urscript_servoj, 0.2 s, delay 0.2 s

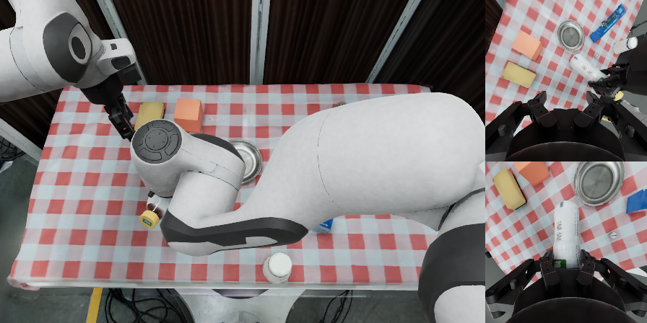R joints -25 25 67 -134 -42 149 56, 390 134 131, 11 14 -98, -46 -87 -18, 59. L joints 1 7 1 -119 -13 113 28, 512 216 220, -20 -21 -96, -88 -39 27, 85. Camera 136 -34 858, 42 0 -91, 0 -100 0
servoj([-0.4349, 0.4402, 1.1640, -2.3429, -0.7349, 2.5944, 0.9836]) # right
rq_move(77) # right
servoj([0.0125, 0.1183, 0.0088, -2.0828, -0.2248, 1.9787, 0.4838]) # left
rq_move(0) # left

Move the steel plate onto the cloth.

servoj([-0.9269, 0.7280, 1.5145, -2.3494, -0.3694, 2.3693, 0.6473]) # right
rq_move(196) # right
servoj([0.0170, 0.3758, -0.0062, -1.9332, -0.4558, 1.9588, 0.2970]) # left
rq_move(161) # left
